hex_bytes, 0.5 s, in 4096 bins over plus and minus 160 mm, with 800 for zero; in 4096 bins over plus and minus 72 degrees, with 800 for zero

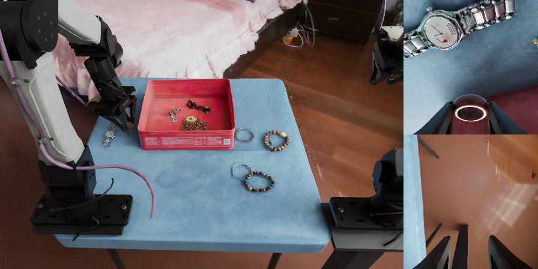R 404 364 548, 1 95 32, 100 0 -3, 32. L -210 512 573, 19 98 -7, 37 0 93, 28. Camera 557, -1 70 72, 100 1 0

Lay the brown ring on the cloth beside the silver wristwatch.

800800800800800800A2D8427FB923800800800CEA
